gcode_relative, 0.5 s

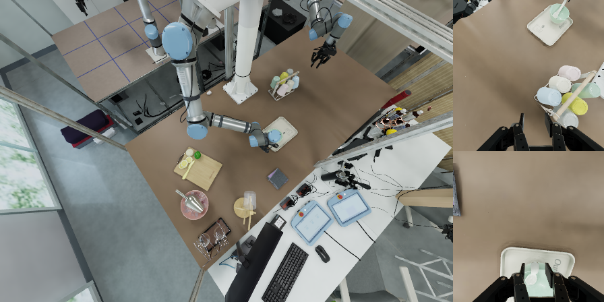R 597 -224 90, -5 29 -96, -99 -12 2, 42. L 369 447 276, 6 -23 -97, -76 -65 10, 45. Camera 701 -768 1222, -23 19 -95, 64 77 0

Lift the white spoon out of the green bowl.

T1 G91 G1 X-0.1 Y1.0 Z-2.6 A0.3 B0.4 C0.5 S2.2
T2 G91 G1 X40.0 Y-139.1 Z-17.2 A-2.9 B-4.0 C-5.8 S45.3
